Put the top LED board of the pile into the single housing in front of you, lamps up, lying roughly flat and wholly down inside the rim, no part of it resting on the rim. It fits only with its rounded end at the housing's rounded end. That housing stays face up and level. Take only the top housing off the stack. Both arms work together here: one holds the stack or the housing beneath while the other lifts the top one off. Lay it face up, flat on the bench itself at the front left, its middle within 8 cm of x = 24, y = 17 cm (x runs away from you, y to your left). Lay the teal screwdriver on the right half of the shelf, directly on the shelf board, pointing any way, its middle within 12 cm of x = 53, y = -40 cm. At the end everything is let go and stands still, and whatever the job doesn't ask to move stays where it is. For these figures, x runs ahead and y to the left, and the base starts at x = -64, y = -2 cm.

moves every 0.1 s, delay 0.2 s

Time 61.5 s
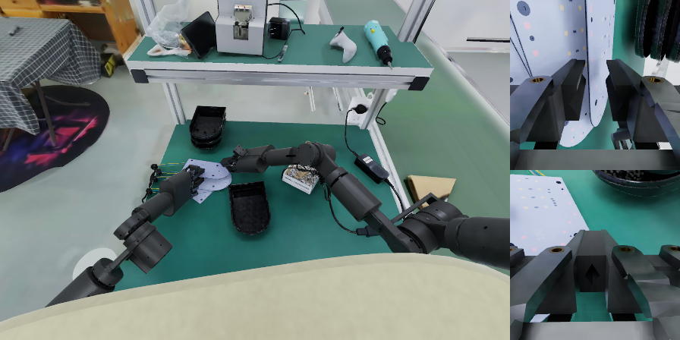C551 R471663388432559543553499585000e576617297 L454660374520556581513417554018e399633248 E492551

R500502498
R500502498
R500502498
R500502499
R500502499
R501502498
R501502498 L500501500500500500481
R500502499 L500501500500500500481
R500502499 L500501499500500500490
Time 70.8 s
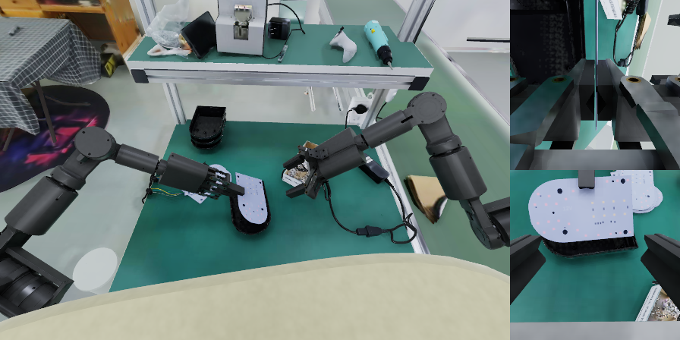C551 R518632345427569500499499600077e618613302 L490641342585553501552415508002e386610280 E492551

L500507501
L500506501500499500499
L500506501
L499507501501499500499
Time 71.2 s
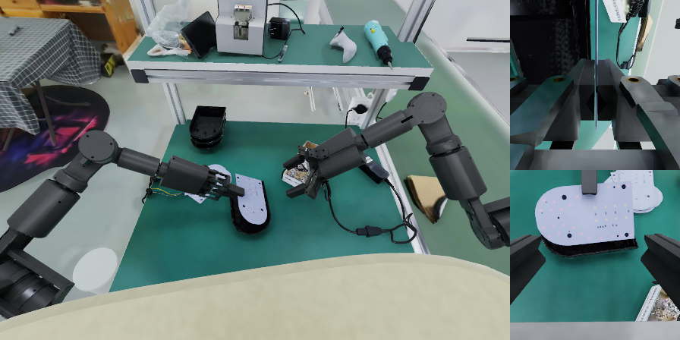C551 R518632345427569500499499600077e618613302 L489644343585553503552415508002e386611279 E492551

L500506501
L500505500
L500504500
L500504500
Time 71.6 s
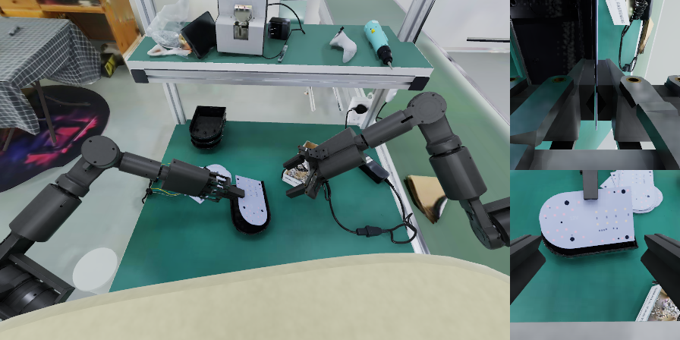C551 R518632345427569500499499600077e618613302 L489646344585552504552415507002e387612278 E492551

L500504500
L500504500
L500503500
L501503500
